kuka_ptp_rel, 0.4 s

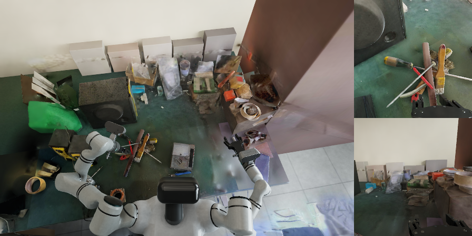R joints -10 121 -56 -103 -103 -61 118, 422 -319 136, 92 27 -28, 28 -96 -1, 64. L joints -33 -76 81 109 112 112 -197, 346 274 141, 27 -11 -96, -39 -92 0, 43. Camera -98 2 1243, 51 -1 -86, 0 -100 1

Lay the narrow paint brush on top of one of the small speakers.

L: PTP_REL {A1 -18.48, A2 -4.65, A3 12.06, A4 -17.50, A5 4.27, A6 -4.92, A7 -3.92}
L: GRIP(41.6)
